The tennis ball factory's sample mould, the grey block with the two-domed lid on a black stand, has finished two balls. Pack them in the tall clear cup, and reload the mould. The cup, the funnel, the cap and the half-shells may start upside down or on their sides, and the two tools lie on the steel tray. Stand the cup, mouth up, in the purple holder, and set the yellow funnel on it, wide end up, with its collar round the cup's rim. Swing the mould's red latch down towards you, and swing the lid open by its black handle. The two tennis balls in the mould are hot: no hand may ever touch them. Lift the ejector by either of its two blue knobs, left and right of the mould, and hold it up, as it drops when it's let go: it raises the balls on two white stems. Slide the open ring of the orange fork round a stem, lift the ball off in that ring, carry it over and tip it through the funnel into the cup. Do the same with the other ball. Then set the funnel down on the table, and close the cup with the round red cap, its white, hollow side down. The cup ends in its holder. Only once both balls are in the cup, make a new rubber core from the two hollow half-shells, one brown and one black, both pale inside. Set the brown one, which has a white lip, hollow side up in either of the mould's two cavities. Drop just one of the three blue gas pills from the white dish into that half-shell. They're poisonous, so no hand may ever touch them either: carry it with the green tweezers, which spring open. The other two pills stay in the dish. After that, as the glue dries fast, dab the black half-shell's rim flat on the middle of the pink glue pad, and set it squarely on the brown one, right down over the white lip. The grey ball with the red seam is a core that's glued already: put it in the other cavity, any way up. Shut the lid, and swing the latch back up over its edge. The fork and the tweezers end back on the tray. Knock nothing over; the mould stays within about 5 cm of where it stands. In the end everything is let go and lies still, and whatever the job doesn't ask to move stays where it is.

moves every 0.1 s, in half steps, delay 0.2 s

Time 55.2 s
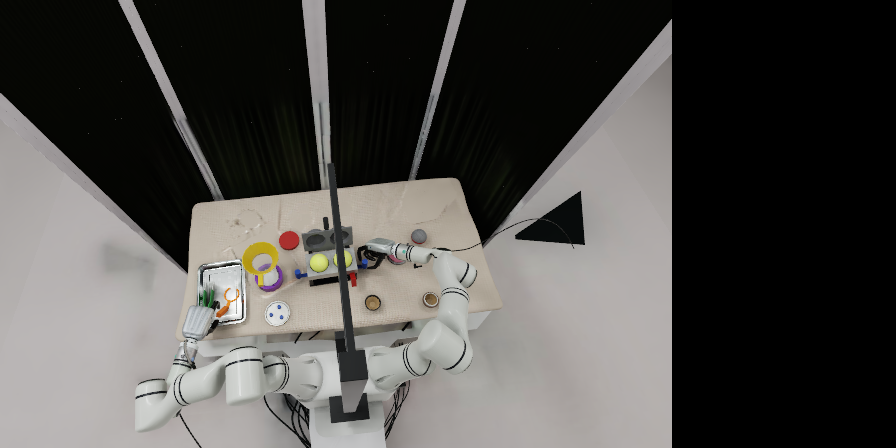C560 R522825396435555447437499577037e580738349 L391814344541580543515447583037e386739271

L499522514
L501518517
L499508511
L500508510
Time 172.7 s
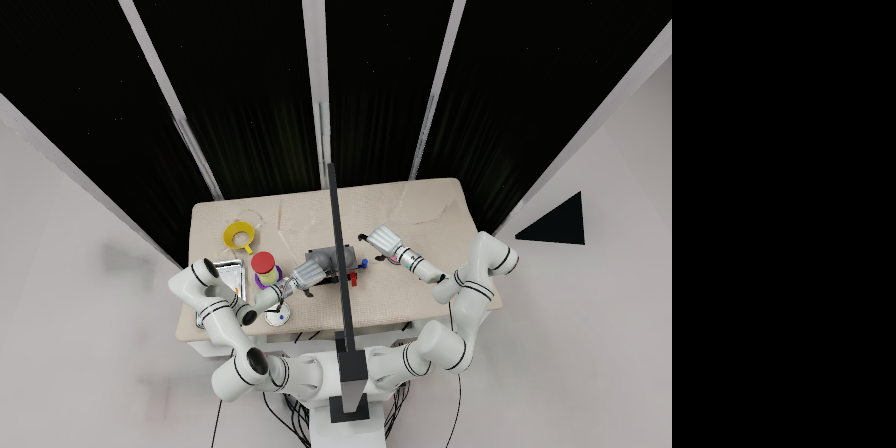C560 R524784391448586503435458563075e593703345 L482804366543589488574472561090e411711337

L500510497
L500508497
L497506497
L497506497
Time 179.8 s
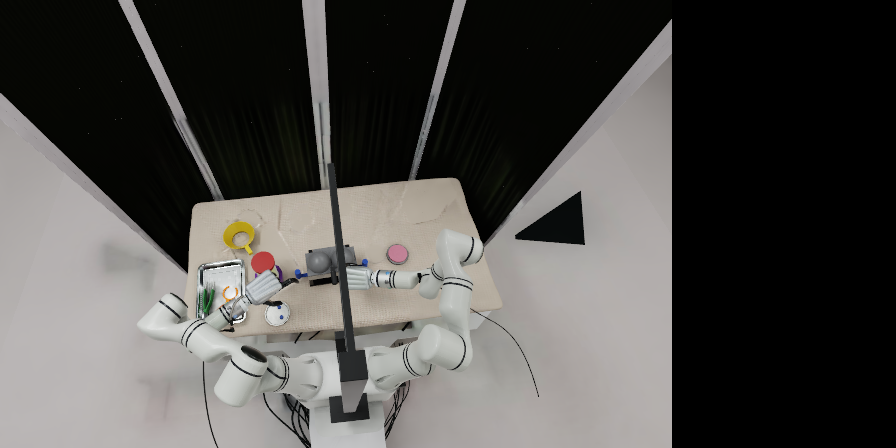C560 R510810374497598520401500486017e576709354 L455789355571570500560439551090e391721318

R497482518473496496500
R499486514487496497500
R498490510
R497494503
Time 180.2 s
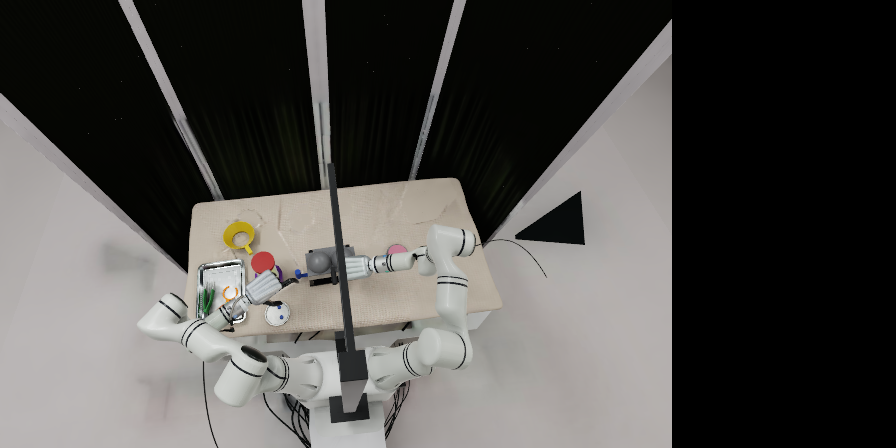C560 R510808377501600498401501486017e569702354 L455789355571570500560439551090e391721318

R497494503
R495494504
R495494504
R497494503
R497494503
R497494503501500502531
R497494503501500502531
R500500500500502500514
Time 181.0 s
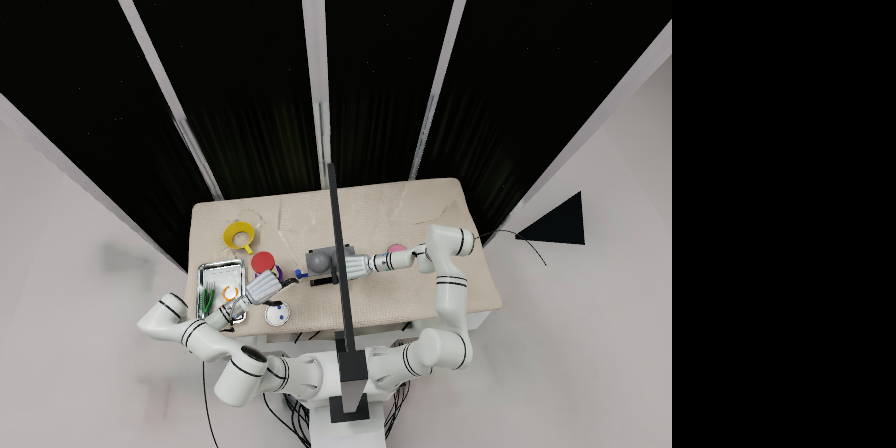C560 R510808377501600499401501485021e569701354 L455789355571570500560439551090e391721318

R506510495
R505508496
R503504497
R502504499
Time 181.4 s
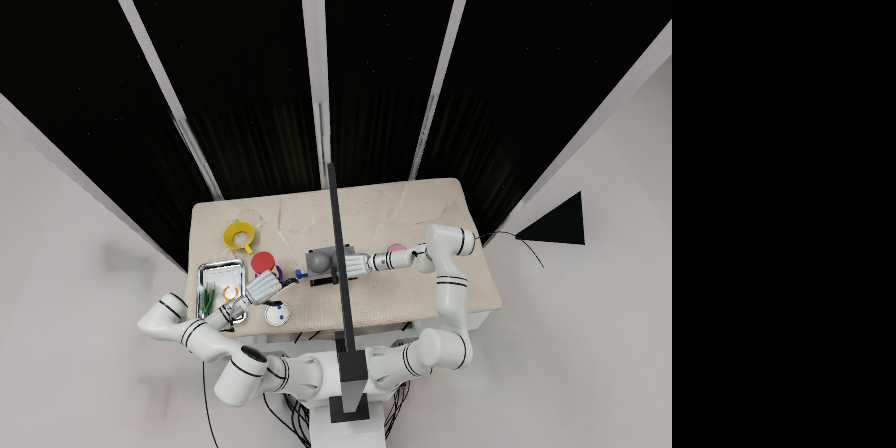C560 R510807378500600500401500485037e569701354 L455789355571570500560439551090e391721318

R502490499
R500478500
R501456504
R503442507498500501500
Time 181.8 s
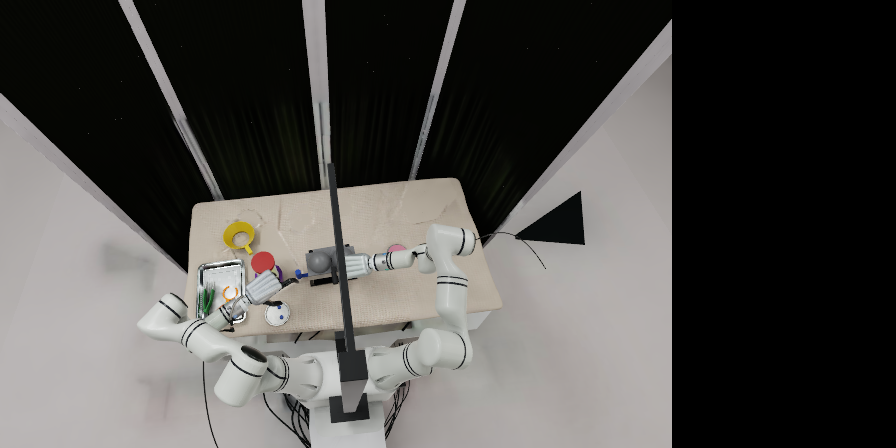C560 R510805377500600499401500486037e569698353 L455789355571570500560439551090e391721318

R515432516495502507500
R524428520496504511500
R543416534491508518500
R555404543486510524500
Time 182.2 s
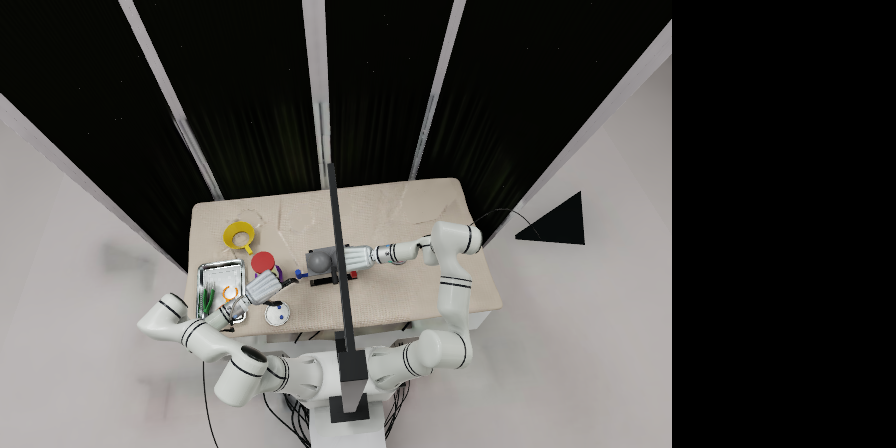C560 R512792380495600495401495488037e572691350 L455789355571570500560439551090e391721318

R559410547489510522540
R551418538489508522540
R537444527493506516540
R524466517496504508530
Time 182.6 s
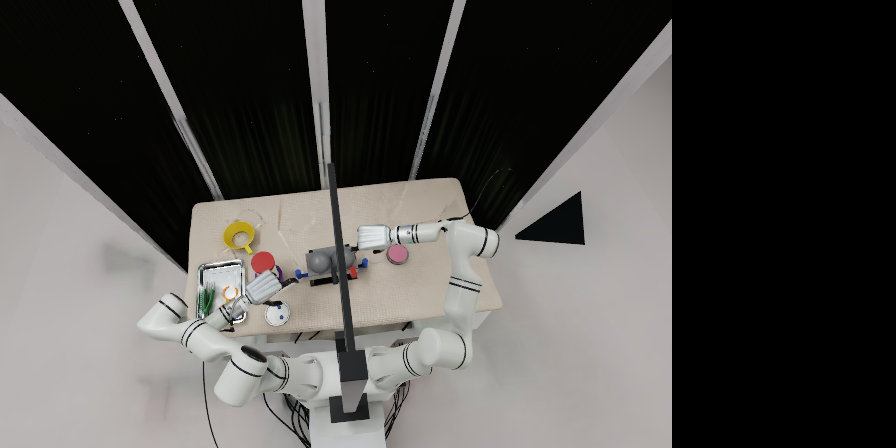C560 R522773388478596485403477497072e578689347 L455789355571570500560439551090e391721318

R511486507497500503518
R505496503500500500507
hold
hold
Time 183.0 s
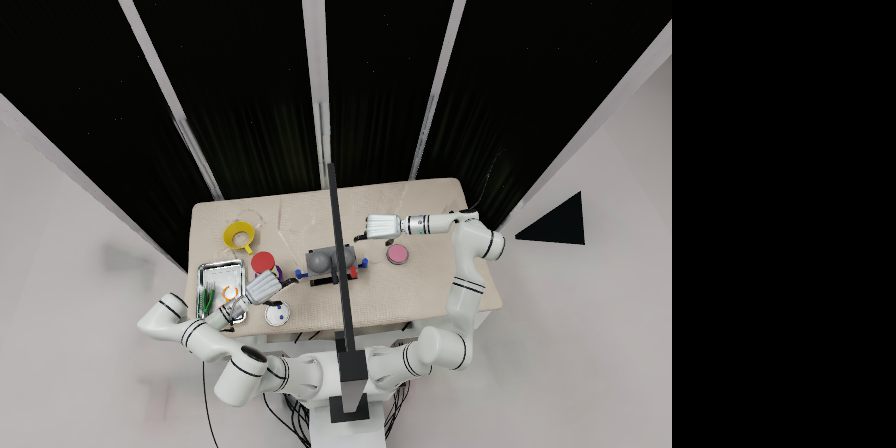C560 R525769390474595483404473499099e581689347 L455789355571570500560439551090e391721318

hold
hold
hold
hold
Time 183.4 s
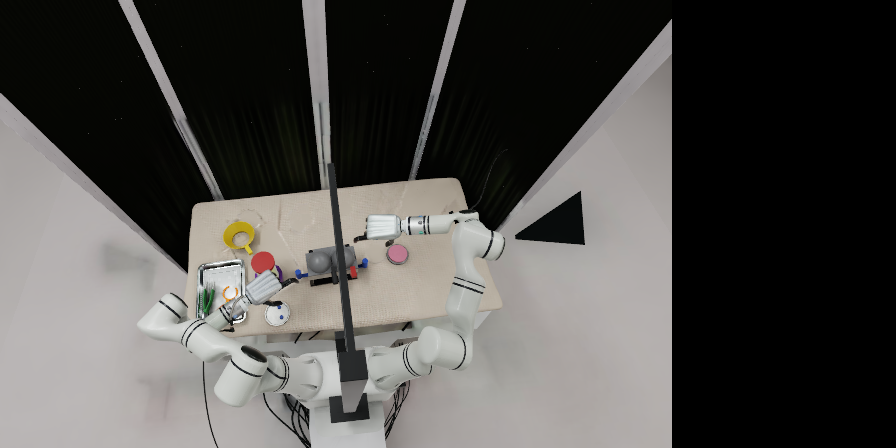C560 R525769390474595483404473499099e581690347 L455789355571570500560439551090e391721318

hold
hold
hold
hold
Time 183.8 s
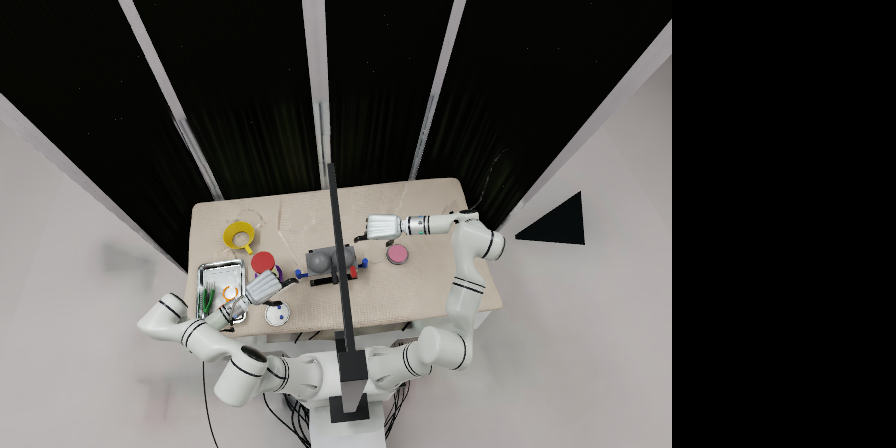C560 R525769390474595483404473499099e581689347 L455789355571570500560439551090e391721318

hold
hold
hold
hold
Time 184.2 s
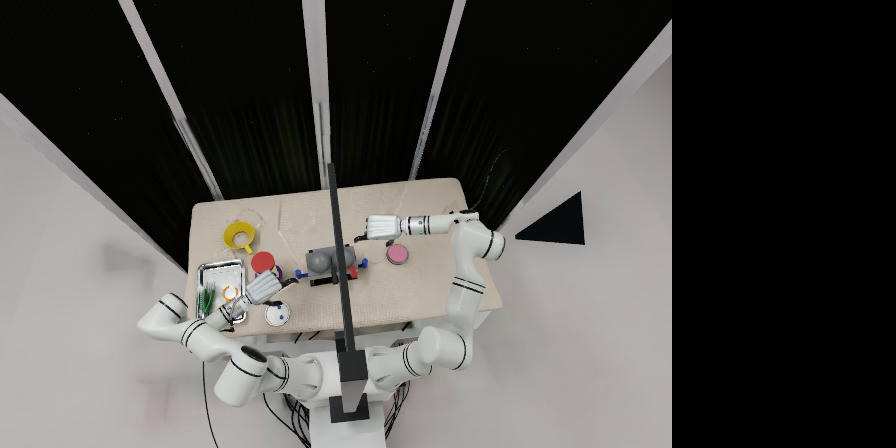C560 R525769390474595483404474499099e581689347 L455789355571570500560439551090e391721318

hold
hold
hold
hold
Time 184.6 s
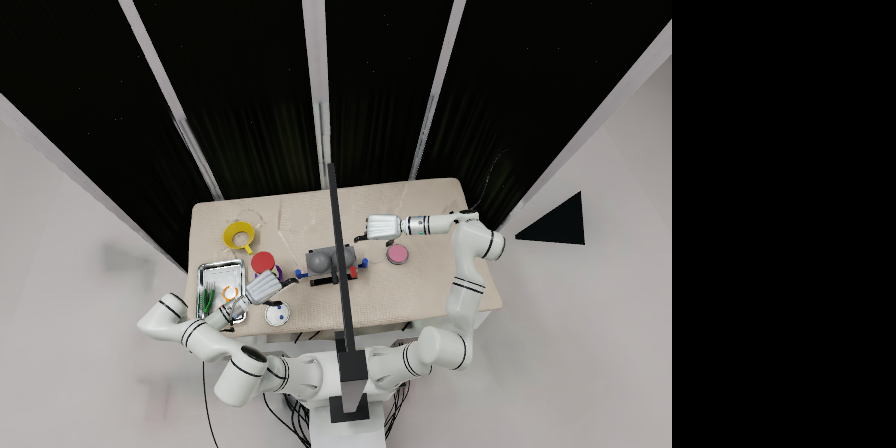C560 R525769390474595483404474499099e581689347 L455789355571570500560439551090e391721318

done
